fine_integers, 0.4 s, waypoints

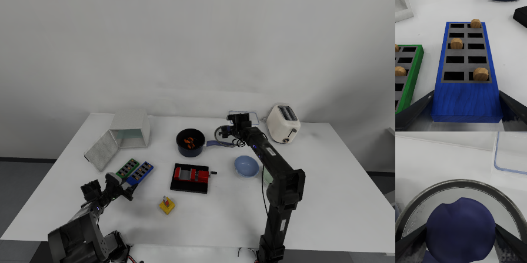R 545 -179 166, 71 15 -69, 21 -98 0, 60. L 279 322 43, 75 -44 -49, -50 -86 0, 58. Camera -80 8 824, 68 -1 -73, 3 -100 3
54514,-17905,16607,-27995,-2922,-12051,6020,27891,32176,4349,24190,-6534,14173,5782

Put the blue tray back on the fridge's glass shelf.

54507,-2305,16431,-26362,-6133,-11891,2992,34104,35656,10491,26715,-823,15854,4712
